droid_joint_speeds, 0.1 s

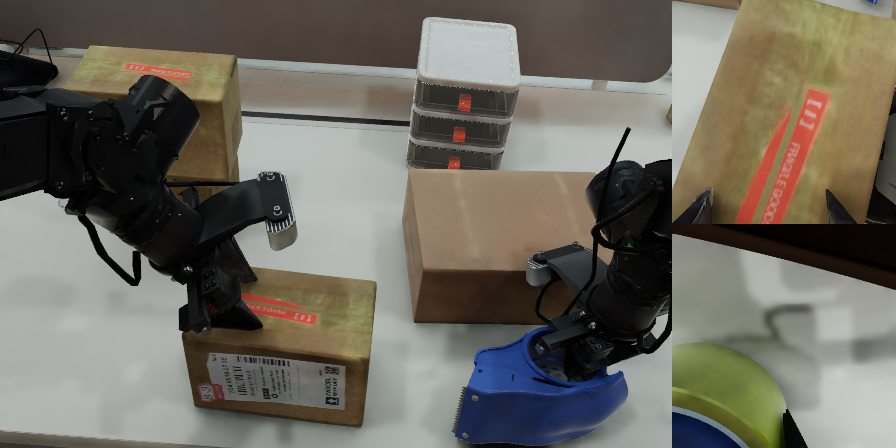R joints 9 101 68 -55 -5 -18, 310 -246 33, 0 8 -100, 41 -91 -7, 21. L joints -22 91 70 -46 27 49, 302 96 123, 12 -55 -83, -97 -23 1, 56. Camera -117 10 623, 73 1 -69, 5 -100 3

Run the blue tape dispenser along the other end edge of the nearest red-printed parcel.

[0.00, 0.00, 0.01, -0.02, -0.01, 0.01, 0.57, 0.01, -0.05, -0.07, 0.08, 0.03, 0.01, 0.35]
